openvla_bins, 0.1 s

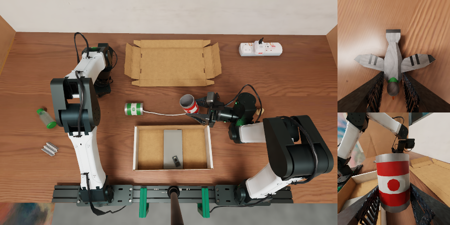R 84 -16 698, -98 -17 13, 20 -90 39, 52. L -318 -89 845, -42 43 80, -32 -89 31, 37. Camera 790, 1 -32 -95

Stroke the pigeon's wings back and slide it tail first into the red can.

128 128 128 128 128 128 108 128 127 125 130 128 128 148
